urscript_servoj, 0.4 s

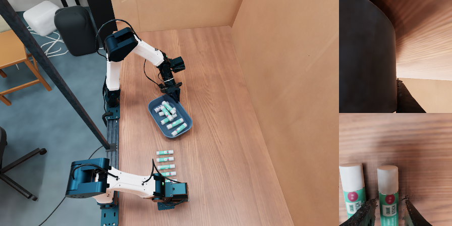R joints -4 86 38 -34 -1 -4, 247 -263 20, 15 0 -99, 0 -100 0, 26. L joints 14 105 55 -31 49 -111, 342 208 58, 28 -70 -66, 87 47 -13, 4. Camera 242 -423 1034, 5 50 -87, 99 -10 -1
servoj([-0.0666, 1.4950, 0.6699, -0.5907, -0.0169, -0.0727]) # right
rq_move(178) # right
servoj([0.2426, 1.8400, 0.9526, -0.5400, 0.8473, -1.9358]) # left
rq_move(243) # left

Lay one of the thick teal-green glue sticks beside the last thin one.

servoj([-0.0347, 1.3624, 0.8299, -0.8257, -0.0057, -0.0208]) # right
rq_move(180) # right
servoj([0.2372, 1.8439, 0.9481, -0.5440, 0.8345, -1.9332]) # left
rq_move(255) # left
